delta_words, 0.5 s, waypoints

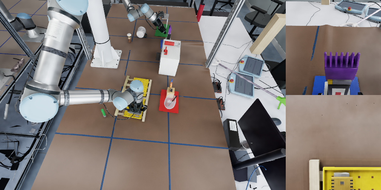R -26 963 520, 0 100 0, -98 0 18, 34. L 241 857 1398, 71 70 -6, -7 -2 -100, 59. Camera 1014, 1 82 57, 100 -1 0

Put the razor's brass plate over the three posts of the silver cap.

R down 5 tipaway 0 close 34 L right 0 close 1
